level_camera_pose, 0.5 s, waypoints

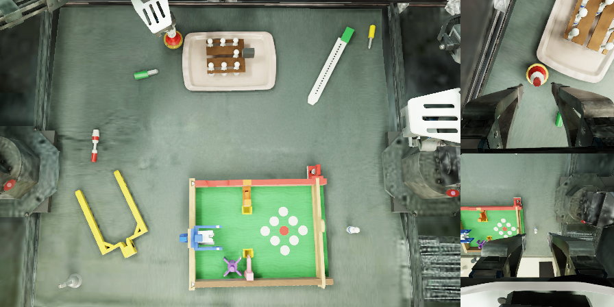R 292 520 117, 0 100 -1, 100 0 0, 29. L -129 748 440, 24 96 11, 40 0 -92, 35. Camera 858, 2 98 18, 100 -2 0
R573630279500600499600500500029 L468687360524596511540500408035

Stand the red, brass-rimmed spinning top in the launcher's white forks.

R573630279499600499600501500030 L468693360524596510540500408035
